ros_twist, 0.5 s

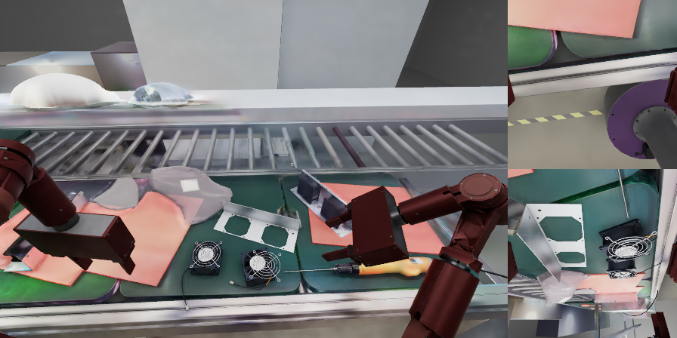R 574 -192 133, 20 61 -77, -95 32 0, 92. L 500 316 148, 6 0 -100, -10 -99 0, 92. Base. Head 0 38. Camera 252 1 608, 79 0 -62, -1 -100 0

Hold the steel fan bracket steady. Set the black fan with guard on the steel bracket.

right_twist: {linear: {x: 0.000, y: 0.000, z: 0.000}, angular: {x: 0.00, y: 0.00, z: 0.00}}
right_gripper: {position: 0.092}
left_twist: {linear: {x: 0.000, y: 0.000, z: 0.000}, angular: {x: 0.00, y: 0.00, z: 0.00}}
left_gripper: {position: 0.091}
cmd_vel: {linear: {x: 0.050, y: 0.005}, angular: {z: 0.000}}
head: {pan: 0.00, tilt: 0.00}
